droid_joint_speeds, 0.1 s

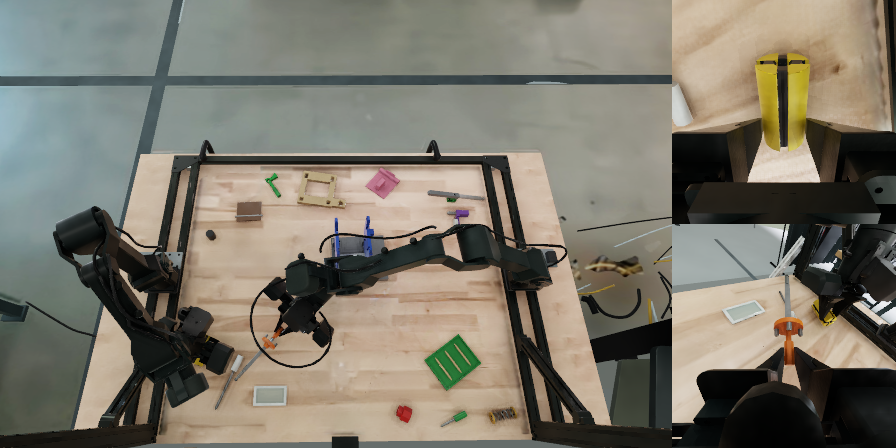R joints 6 138 101 -2 -26 -38, -135 149 70, -49 65 -58, 64 72 27, 11. L joints -61 91 43 -52 -11 -128, -156 336 25, 24 -10 -97, 40 92 0, 35. Camera -302 28 1027, 42 -1 -91, 0 -100 1

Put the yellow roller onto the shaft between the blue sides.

[0.00, 0.00, 0.00, 0.00, 0.00, 0.00, 1.00, 0.01, -0.18, 0.15, -0.33, 0.00, 0.01, 1.00]
